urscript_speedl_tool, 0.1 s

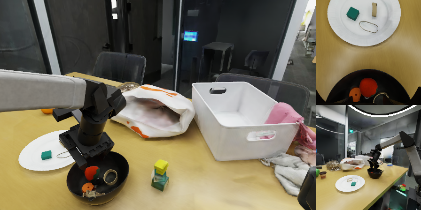R -183 401 398, -39 87 31, 63 1 77, 57. Camera 483, 1 46 89, 100 -1 0

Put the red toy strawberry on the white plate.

speedl(in_tool([-0.029, -0.005, 0.073, 0.00, 0.00, 0.00]), a=5)
rq_move(61)
